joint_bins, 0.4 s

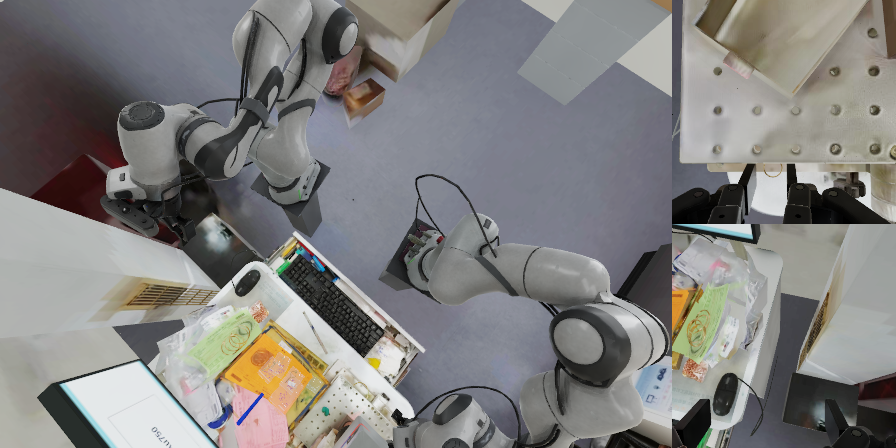R joints -4 -65 -6 -162 -3 127 -10, 349 -358 396, 48 -2 -88, 3 -100 4, 88. L joints -89 -32 118 -142 59 157 -10, 472 457 63, 20 -4 -98, -19 -98 0, 27. Camera 270 86 1169, -21 -13 -97, -53 85 0

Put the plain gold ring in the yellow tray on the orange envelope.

128 128 128 128 128 128 128 253 126 126 131 129 132 128 126 78
